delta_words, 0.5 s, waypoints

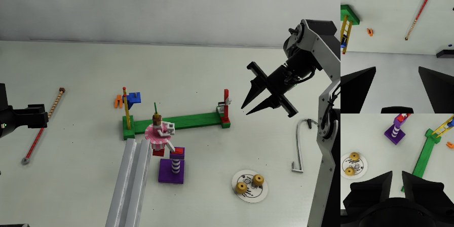R 203 519 481, -60 79 -11, -54 -30 79, 18. L -330 449 409, -4 58 81, -100 1 -5, 75. Camera 708, 0 75 67, 100 0 0

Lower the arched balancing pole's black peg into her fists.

R right 157 down 103 away 58 tipaway 12 ccw 19 tipright 24 open 1 L right 0 tipaway 0 open 1
